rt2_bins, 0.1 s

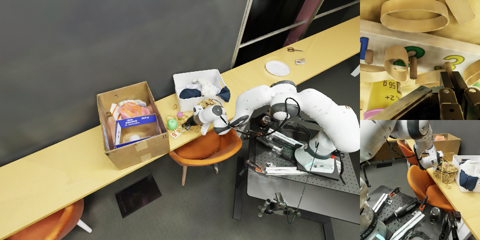R 819 -25 42, 61 -5 -79, 14 99 4, 8. Camera 620 712 1151, 17 -57 -81, -96 -29 0

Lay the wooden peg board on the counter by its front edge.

0 126 129 130 136 140 124 254
